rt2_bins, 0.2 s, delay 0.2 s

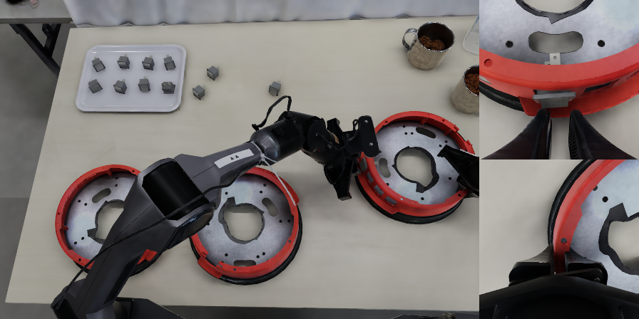R 281 -376 57, -3 0 -100, 63 77 -2, 9. L 321 -163 52, 6 -54 -84, -99 -10 0, 15. Camera 0 1 853, 38 8 -92, 6 -100 -7

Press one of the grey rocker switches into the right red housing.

0 128 128 128 128 128 128 249 128 126 127 128 128 127 251
